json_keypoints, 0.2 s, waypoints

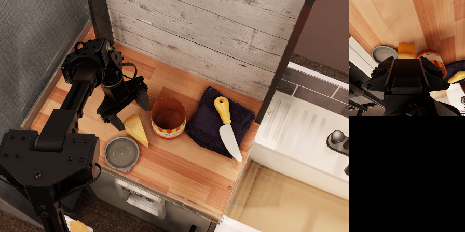R 286 74 62, -12 -32 -94, 94 -35 0, 47. Camera 22 -147 866, 34 17 -93, 45 -89 0
{"arm": {"points": [300.0, 112.1, 174.5, 254.8, 85.8, 61.5, 317.1, 62.2, 61.7]}}

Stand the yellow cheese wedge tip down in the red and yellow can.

{"arm": {"points": [300.5, 113.3, 172.1, 253.9, 86.3, 59.5, 317.9, 62.5, 59.4]}}
